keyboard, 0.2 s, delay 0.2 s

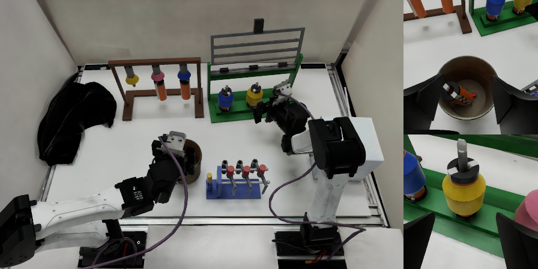R 214 863 666, -44 10 89, 90 -1 44, 83. L -76 766 417, 24 21 95, 97 0 -24, 68. Camera 954, -1 85 52, 100 2 0

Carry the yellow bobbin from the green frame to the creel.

R> a4 f1 w13
